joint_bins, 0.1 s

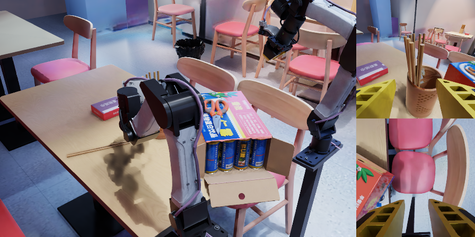R joints -12 74 86 -77 -4 -10, 274 -356 263, 44 -2 -90, -2 -100 1, 30. L joints -10 100 46 50 40 -4, 430 122 196, 63 -77 -5, -76 -63 12, 51. Camera -406 728 729, 64 -58 -51, -67 -74 0

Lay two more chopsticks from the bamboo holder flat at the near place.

128 128 128 128 128 128 80 127 129 130 126 127 129 139
